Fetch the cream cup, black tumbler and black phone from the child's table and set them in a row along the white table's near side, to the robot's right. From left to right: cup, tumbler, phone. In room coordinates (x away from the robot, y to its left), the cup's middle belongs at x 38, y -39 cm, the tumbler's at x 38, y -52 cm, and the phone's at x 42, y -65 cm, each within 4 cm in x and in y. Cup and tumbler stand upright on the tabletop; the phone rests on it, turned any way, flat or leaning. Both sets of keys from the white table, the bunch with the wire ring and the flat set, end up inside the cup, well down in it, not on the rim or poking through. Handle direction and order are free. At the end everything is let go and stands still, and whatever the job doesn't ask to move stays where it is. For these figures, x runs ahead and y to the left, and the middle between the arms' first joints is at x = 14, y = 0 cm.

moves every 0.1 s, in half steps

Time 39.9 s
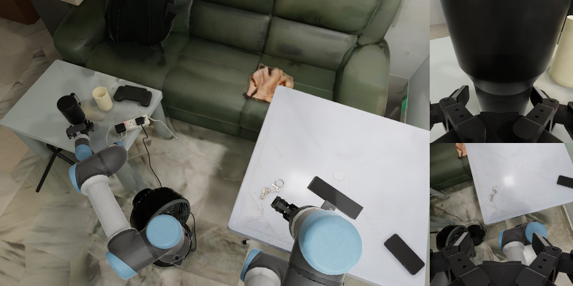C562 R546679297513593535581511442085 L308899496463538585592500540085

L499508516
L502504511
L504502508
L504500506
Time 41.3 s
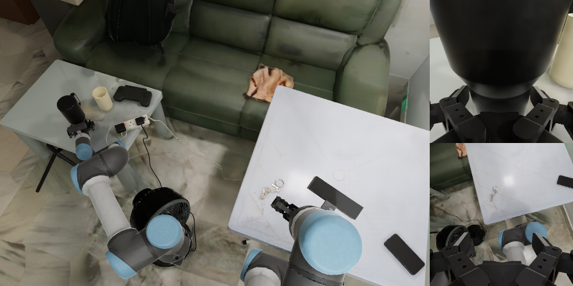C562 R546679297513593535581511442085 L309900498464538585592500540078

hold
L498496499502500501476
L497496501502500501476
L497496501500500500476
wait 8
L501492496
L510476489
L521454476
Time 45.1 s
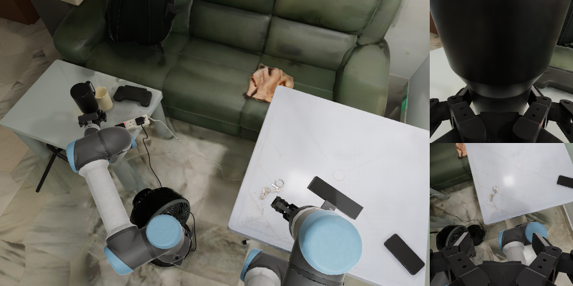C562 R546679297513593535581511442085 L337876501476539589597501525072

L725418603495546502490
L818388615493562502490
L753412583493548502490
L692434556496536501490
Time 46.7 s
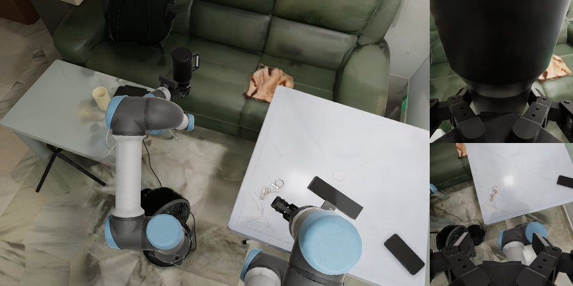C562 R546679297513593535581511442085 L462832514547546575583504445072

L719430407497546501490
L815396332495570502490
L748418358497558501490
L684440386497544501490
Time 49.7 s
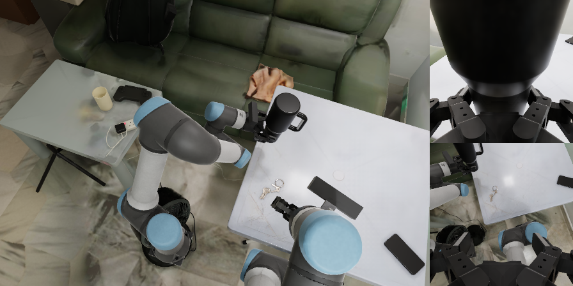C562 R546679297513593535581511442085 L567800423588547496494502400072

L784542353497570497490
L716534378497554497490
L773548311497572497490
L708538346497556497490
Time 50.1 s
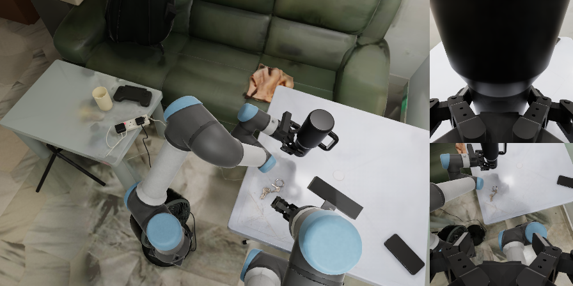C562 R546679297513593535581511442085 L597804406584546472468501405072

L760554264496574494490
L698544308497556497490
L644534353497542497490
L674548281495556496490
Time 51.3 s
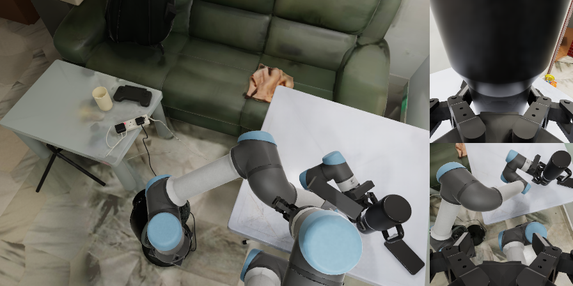C562 R546679297513593535581511442085 L652819328549539422416500446072

L546536325496534499490
L532528371496524499490
L518520417498516499490
L509514455498508499490
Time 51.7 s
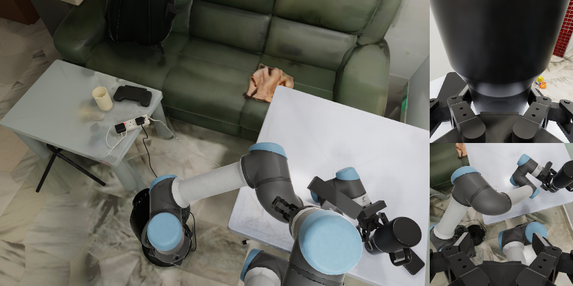C562 R546679297513593535581511442085 L656822311540538417410500456072

L505510479
L503508491
L503506497
L503504499
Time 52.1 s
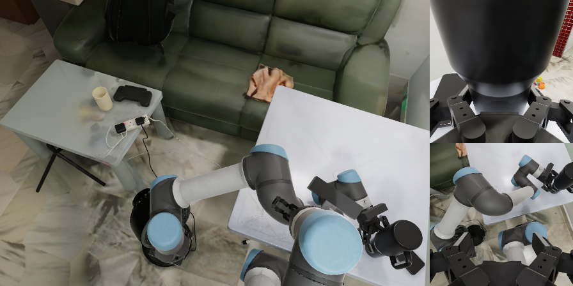C562 R546679297513593535581511442085 L656823309539537416410500457072

hold
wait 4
L500504500
L500506500
L500510500
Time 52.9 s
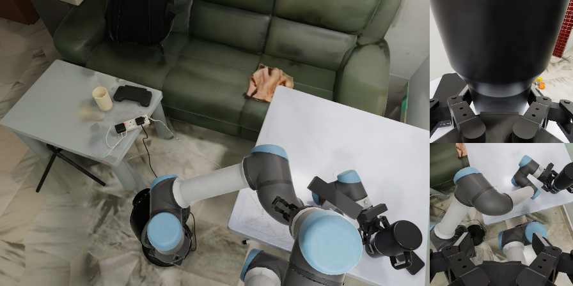C562 R546679297513593535581511442085 L657824309540537416410500457072

L499512502
L500512500
L500512500
L500510500
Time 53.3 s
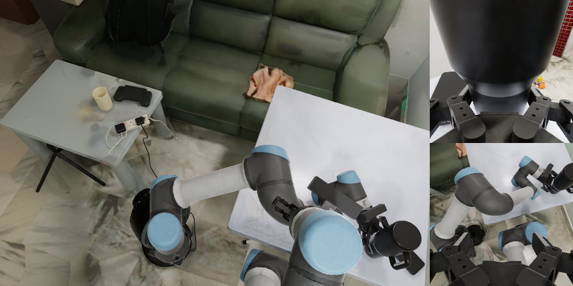C562 R546679297513593535581511442085 L656825309540537416410500457072

L500508500
L500508500
L500508500
L500508500
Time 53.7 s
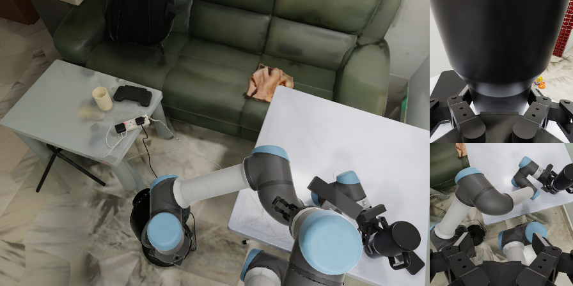C562 R546679297513593535581511442085 L656826309540537416410500457072

L500508500
L500508500
L502508501
L502508501
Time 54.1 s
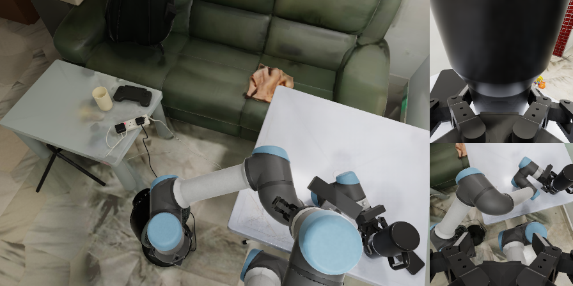C562 R546679297513593535581511442085 L656827309540537416410500457072

L502508501
L500506500
L500504500
hold
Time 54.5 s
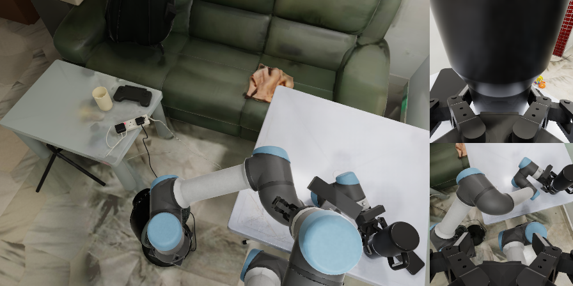C562 R546679297513593535581511442085 L657828309540537416410500457072

hold
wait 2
L500500500500500500514
L500500500500500500513
L500500500500500500513
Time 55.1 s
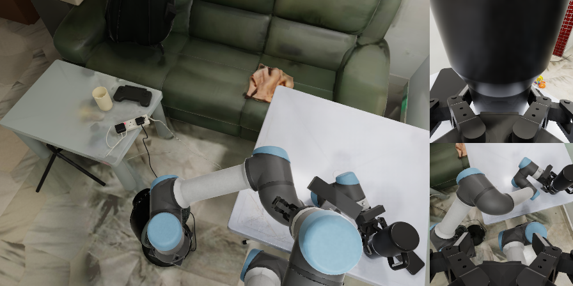C562 R546679297513593535581511442085 L657828309540537416410500457074

L500500500500500500513
L500500500500500500510
hold
hold
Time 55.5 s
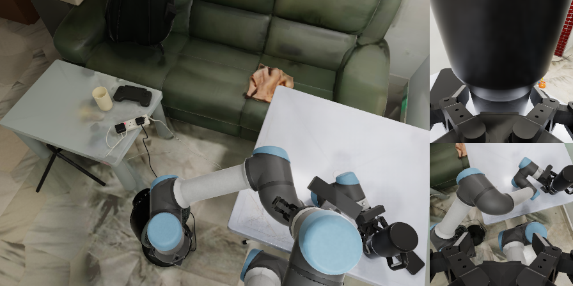C562 R546679297513593535581511442085 L657828309540537416410500457085

hold
L482480538
L447440604
L427420638
L434426623
L450444590
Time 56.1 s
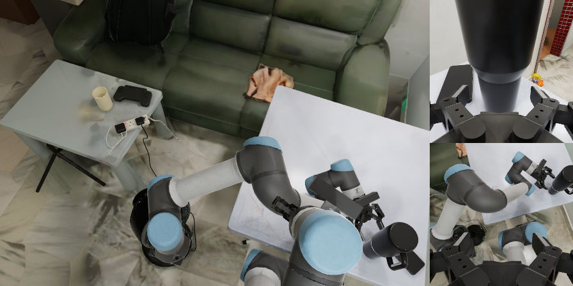C562 R546679297513593535581511442085 L650821321539537416409500458085

L469466553
L484480528
L490488516
L495492509
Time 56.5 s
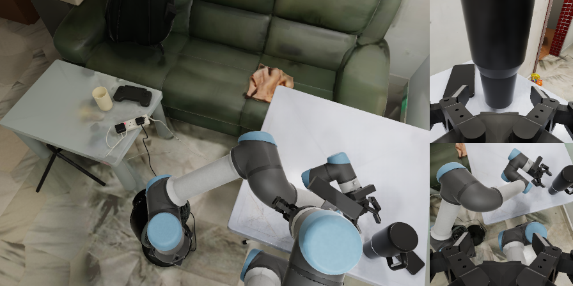C562 R546679297513593535581511442085 L648818326539537416409500458085

L496494505
L499496504
hold
hold
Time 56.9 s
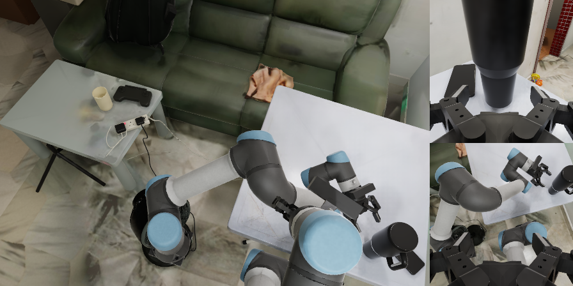C562 R546679297513593535581511442085 L647818327540537416410500457085

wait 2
L499502516500496500500
L487508568503484503500
L466514647506466506500
L433522741511446510500
L438520714509452510500
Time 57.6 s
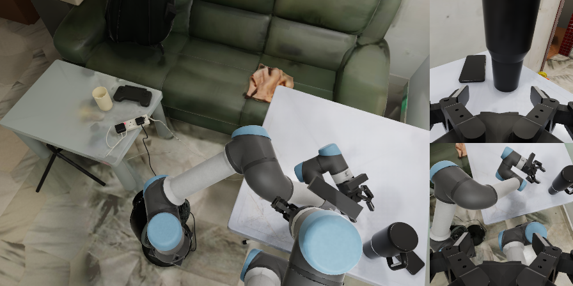C562 R546679297513593535581511442085 L644819341548540422415499447085

L398522780512434513500
L417518715509450510500
L368520782511430512500
L390516718507444509500
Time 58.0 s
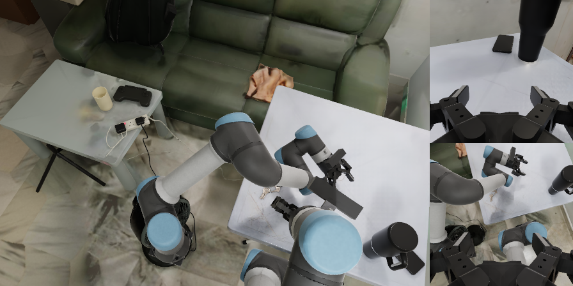C562 R546679297513593535581511442085 L633822372563546438431498428085

L329518786508424513500
L360512720507440511500
L288514780508418513500
L328510714505436510500
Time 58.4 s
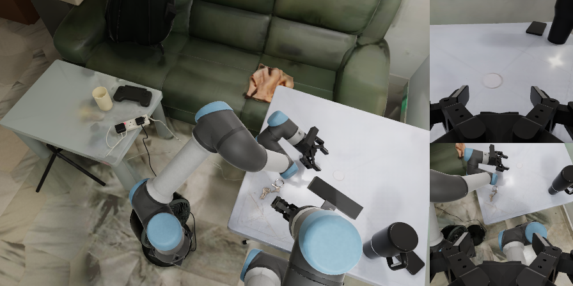C562 R546679297513593535581511442085 L614823402576551459454498411085

L367508657504452508500
L303508696505434510500
L343506649504448508500
L251504704505422510500
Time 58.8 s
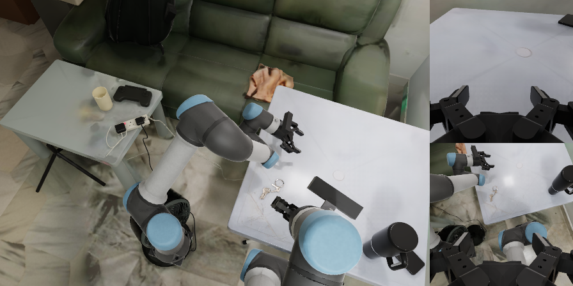C562 R546679297513593535581511442085 L594824424581555480477498403085

L299502659504438508500
L223500683504418508500
L282500634502436505500
L224496643502422507500
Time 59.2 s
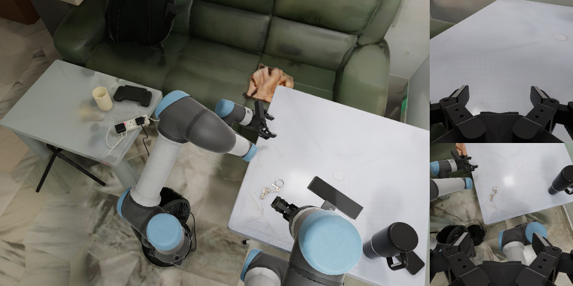C562 R546679297513593535581511442085 L565825445582557505507499400085

L287496602501440504500
L244494602502430505500
L306496570501448503500
L282494566501442503500
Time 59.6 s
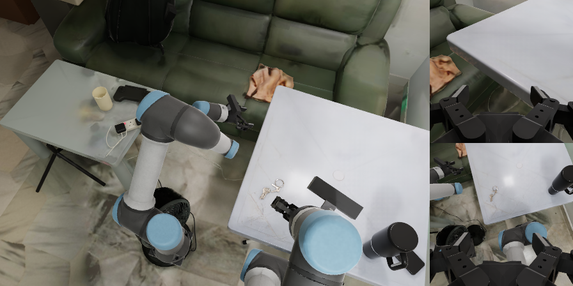C562 R546679297513593535581511442085 L537824457576559527534500406085

L289492554501444503500
L316492542501452503500
L367494528501466503500
L418496516501478503500
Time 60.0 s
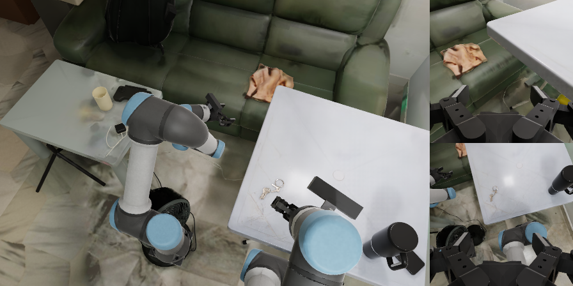C562 R546679297513593535581511442085 L515823463569560542551501414085

L457498508500488500500
L480500504
L489500500
L496500501
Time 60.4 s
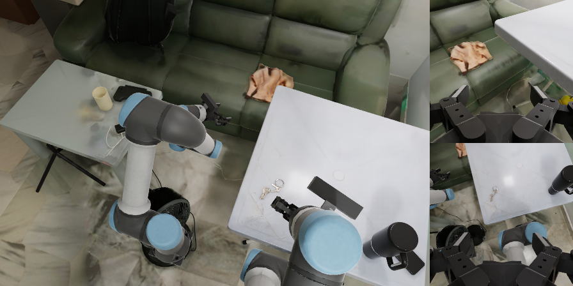C562 R546679297513593535581511442085 L512823464567560544555501416085

hold
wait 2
L491506514500498500500
L466518550500488500500
L423538605501472503500
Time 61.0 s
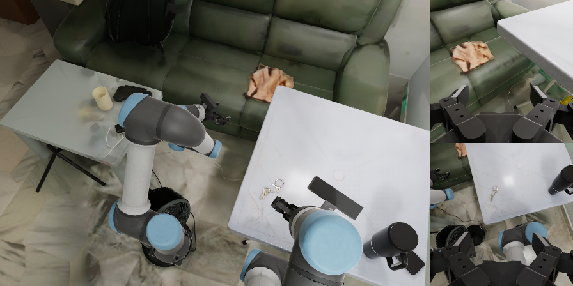C562 R546679297513593535581511442085 L510823466566559546556501417085

L366564667501454503500
L296592721501436503500
L321580686502446501500
L261602707502434501500
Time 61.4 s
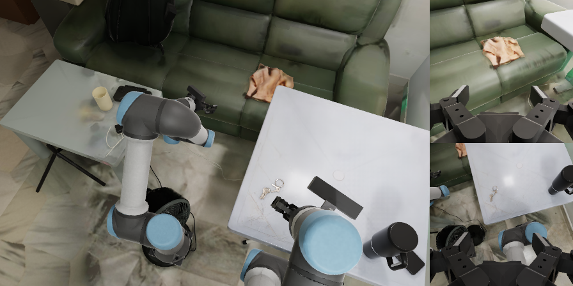C562 R546679297513593535581511442085 L491831488554559559573502432085

L315580649502450501500
L244606669503436499500
L298584625503450499500
L215614638503434499500
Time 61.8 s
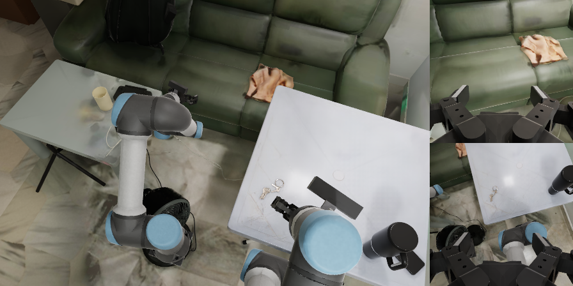C562 R546679297513593535581511442085 L464842507539559571587502451085

L274592602503448499500
L191622604503432499500
L257598572503448499500
L318576549503462499500
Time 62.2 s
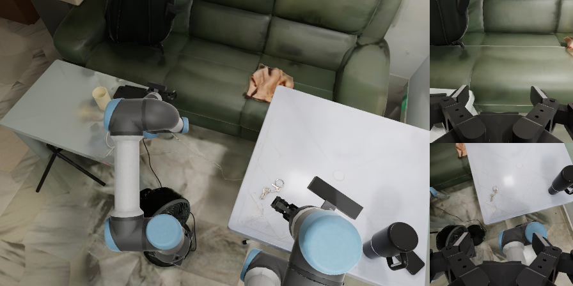C562 R546679297513593535581511442085 L433854520520557579597502474085

L251600541504450499500
L306580528503460499500
L214614519505442498500
L273592508504454499500
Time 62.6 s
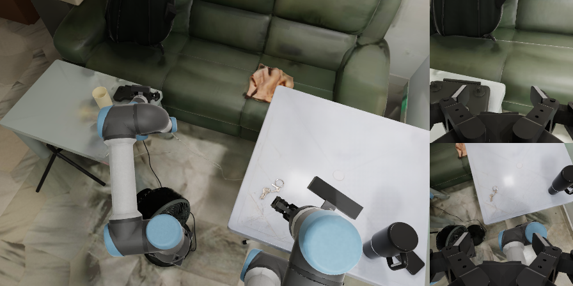C562 R546679297513593535581511442085 L406863524505556583600502493085

L210616488505442498500
L279592483504456499500
L238608462505448498500
L304584466504460499500
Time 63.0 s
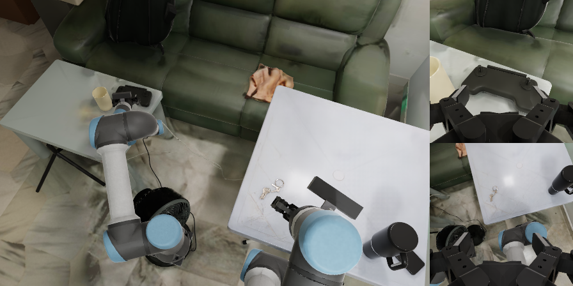C562 R546679297513593535581511442085 L375875522487554583599501514085

L285592449505456498500
L296588440504458499500
L325578443504464499500
L375558457503474499500
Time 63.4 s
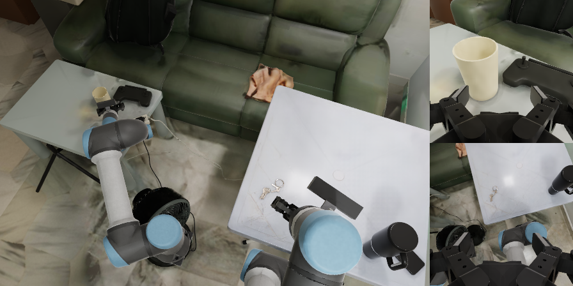C562 R546679297513593535581511442085 L351884516473552581595500531085

L423540471503484499500
L461526484500492500500
L482516492
L493512495
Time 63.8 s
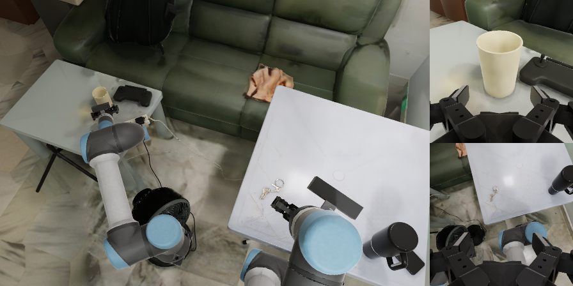C562 R546679297513593535581511442085 L344887514469551580593500536085

L499510497
L501510498
L501508498
L503506499
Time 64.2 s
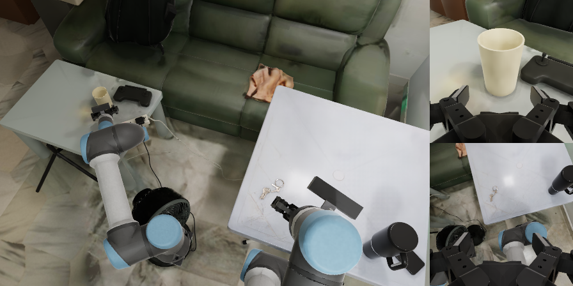C562 R546679297513593535581511442085 L344888513469552580593500536085

hold
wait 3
L497502508
L491512525
L484524547
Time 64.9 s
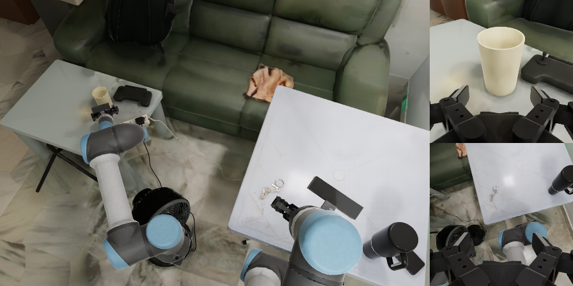C562 R546679297513593535581511442085 L344889514469552580593500536085

L473538571
L467548590
L464552598
L465552596
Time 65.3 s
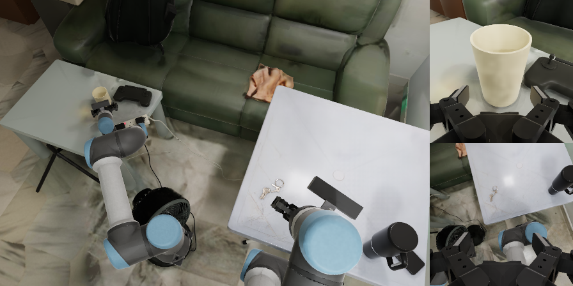C562 R546679297513593535581511442085 L340894524469552580593500536085

L469546584
L476536570
L483526549
L489516532
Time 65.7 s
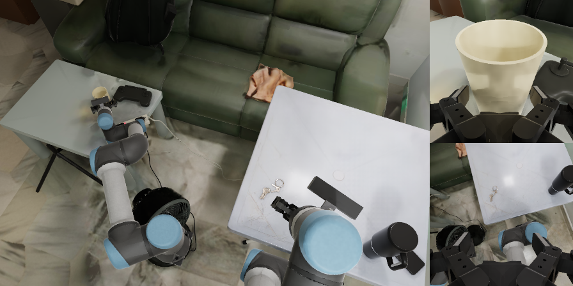C562 R546679297513593535581511442085 L336899533469552580593500536085

L496508518
L499504510
L501500504
hold
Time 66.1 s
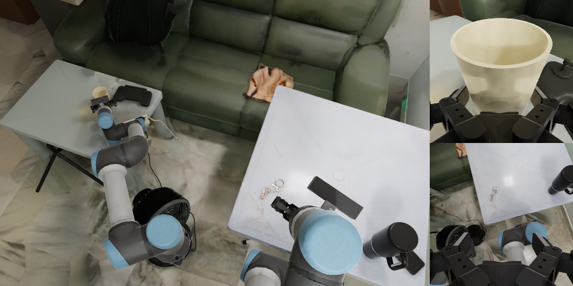C562 R546679297513593535581511442085 L336900534469552580593500536085

hold
hold
L502500501500500500464
L502500501500500500464
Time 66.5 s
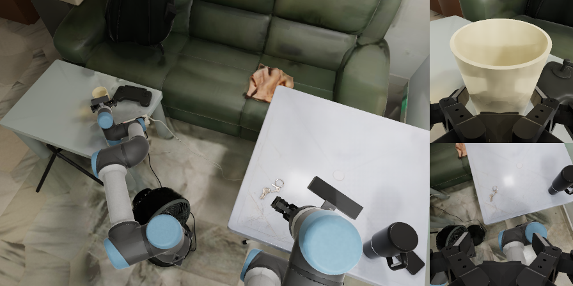C562 R546679297513593535581511442085 L336900534469552580593500536085

L502500501500500500464
hold
L500500500500500500469
L500500500500500500469
L486470497500500500469
L460402488
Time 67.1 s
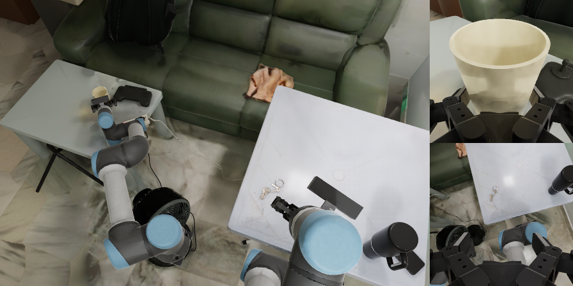C562 R546679297513593535581511442085 L336899534469552580593500536079

L438332472
L432308464
L443338468
L462384476
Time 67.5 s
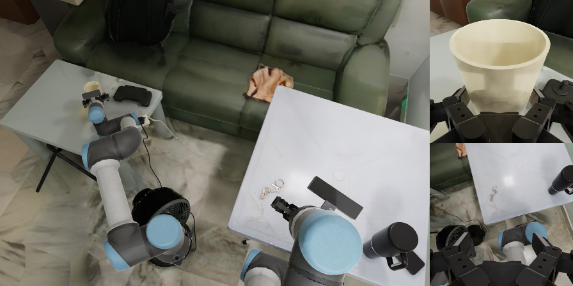C562 R546679297513593535581511442085 L330882531470553579593500536079

L476428485
L485456495
L488470498
L491478501
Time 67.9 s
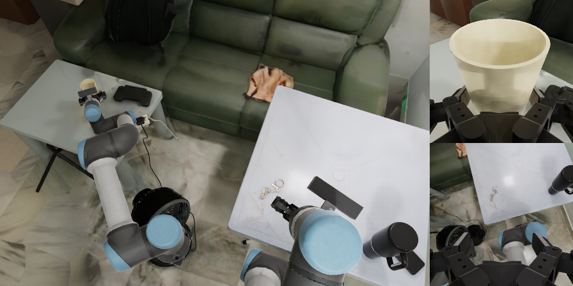C562 R546679297513593535581511442085 L328876530469552579593500536079

L495486502
L497494501
hold
L502504501
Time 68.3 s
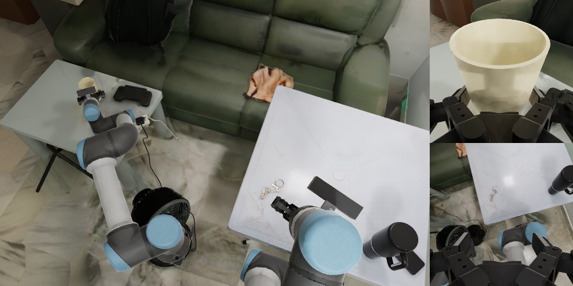C562 R546679297513593535581511442085 L327874530469552580593500536079

L502506501
L502506501
L502506501
L502506501
L503508499
L503510499
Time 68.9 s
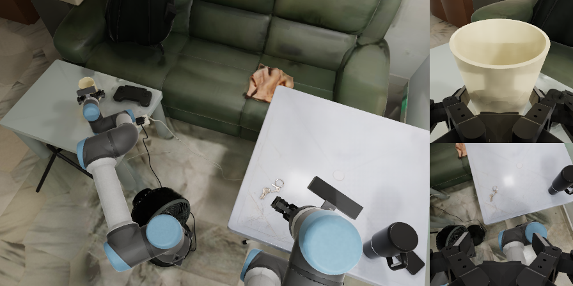C562 R546679297513593535581511442085 L327874530469551580593500536079

L503508499
L503508499
L502504501
hold
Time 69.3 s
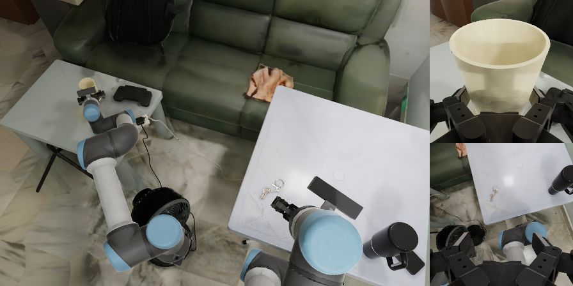C562 R546679297513593535581511442085 L327875530469552580593500536079

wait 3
L508496503
L530488510498504499490
L565472520496508499490
L608452531494514498490
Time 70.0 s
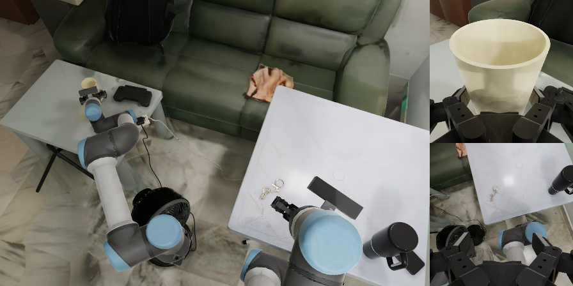C562 R546679297513593535581511442085 L331875531471553580594500535079

L654430539490518499490
L698410539487524500490
L739392530485528501490
L694410521489524500490
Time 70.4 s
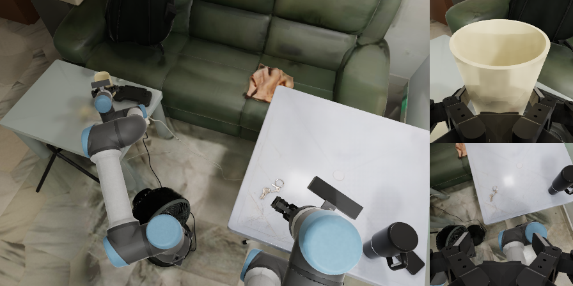C562 R546679297513593535581511442085 L352867535478557579597501526079

L719400504487526502490
L741394482485530501490
L695412481489524502490
L724402457487528502490
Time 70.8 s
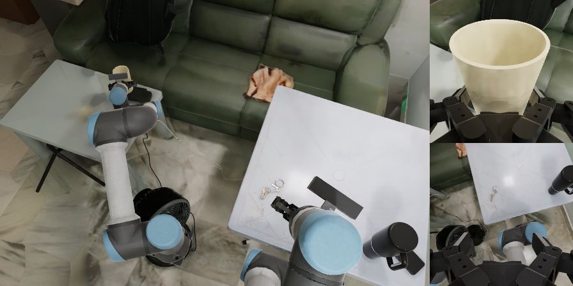C562 R546679297513593535581511442085 L379857535487562577599503515079

L746396431484530503490
L697414437487524502490
L718408408486528504490
L728406380483532505490
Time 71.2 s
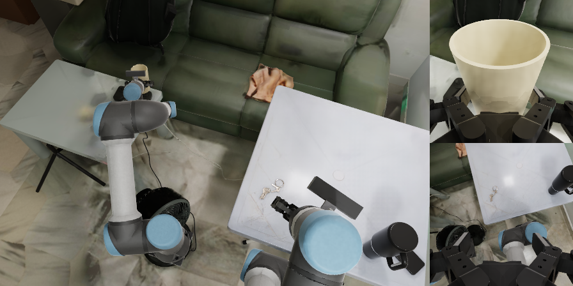C562 R546679297513593535581511442085 L405847527495567574600504503079

L680424397488526504490
L691422371486528504490
L688426349485530506490
L689426327485532506490
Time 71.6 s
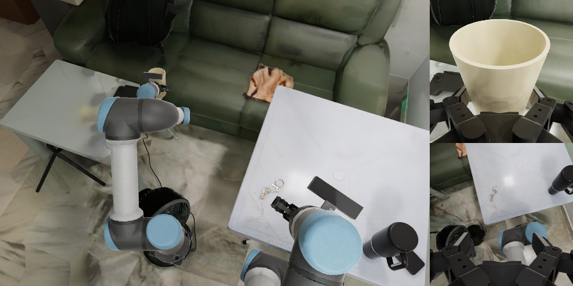C562 R546679297513593535581511442085 L429839512502572569599506491079

L645442358488526504490
L632448351490524505490
L613454351490522505490
L602460353490522505490
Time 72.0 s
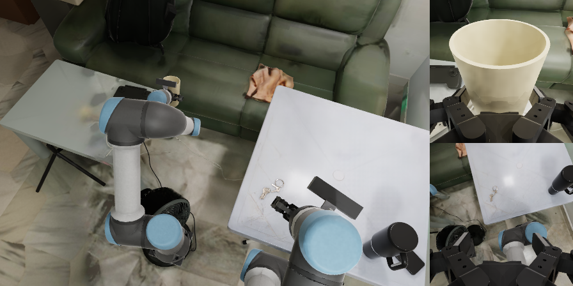C562 R546679297513593535581511442085 L447833494508576565598507480079

L585466366492520506490
L561472396494516504490
L539480431497510503490
L521486459499506502490
